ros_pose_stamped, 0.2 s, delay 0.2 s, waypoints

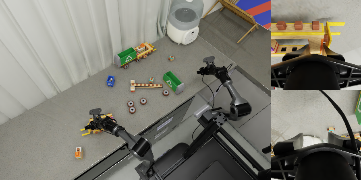R 269 -421 196, 63 -24 -74, 37 93 1, 57. L 404 435 105, 54 17 -83, 17 94 30, 31. Camera -135 486 1302, 43 -30 -85, -58 -81 0
right_pose: {position: {x: 0.2689, y: -0.4210, z: 0.1962}, orientation: {x: 0.176, y: 0.916, z: -0.065, w: 0.354}}
right_gripper: {position: 0.0567}
left_pose: {position: {x: 0.4042, y: 0.4348, z: 0.1047}, orientation: {x: 0.123, y: 0.948, z: 0.125, w: 0.267}}
left_gripper: {position: 0.0312}

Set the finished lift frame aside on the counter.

right_pose: {position: {x: 0.2689, y: -0.4211, z: 0.1962}, orientation: {x: 0.179, y: 0.916, z: -0.069, w: 0.352}}
right_gripper: {position: 0.0580}
left_pose: {position: {x: 0.4026, y: 0.4342, z: 0.0908}, orientation: {x: 0.120, y: 0.949, z: 0.122, w: 0.265}}
left_gripper: {position: 0.0000}
